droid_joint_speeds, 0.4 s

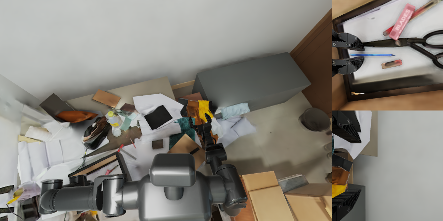R joints 18 -13 2 -108 -9 8 3, 490 -229 246, 96 15 -24, 16 -99 3, 105. L joints -8 84 -86 -88 7 14 -6, 42 584 18, -2 14 -99, -99 -14 0, 18. Camera 28 21 1394, 41 -2 -91, -6 -100 -1

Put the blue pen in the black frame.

[0.00, 0.00, 0.00, 0.00, 0.00, 0.00, 0.00, 0.00, -0.03, 0.38, 0.04, -0.33, -0.05, -0.23, -0.10, 0.83]
